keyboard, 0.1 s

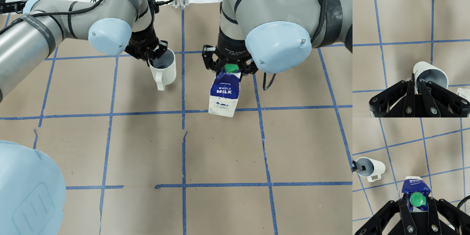R 94 568 367, 0 100 0, 98 0 -18, 52. L -126 669 492, 3 100 0, 100 -3 -5, 7. Camera 782, -6 91 41, 100 7 0

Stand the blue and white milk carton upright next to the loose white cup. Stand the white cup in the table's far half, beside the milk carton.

R> a5 f6 w21 x39 L> x7
